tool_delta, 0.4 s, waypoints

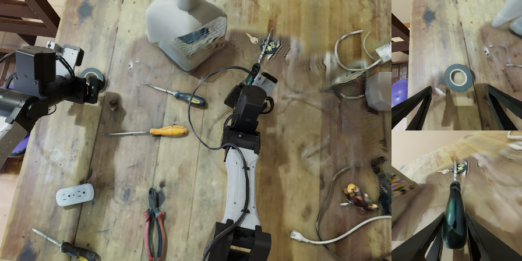R 181 715 287, 25 54 80, 88 22 -42, 35. L -286 673 284, 14 81 57, 97 0 -23, 97. Camera 744, 4 98 21, 100 -4 0

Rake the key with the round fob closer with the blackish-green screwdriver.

R505521506489500505465 L500500500500500500501
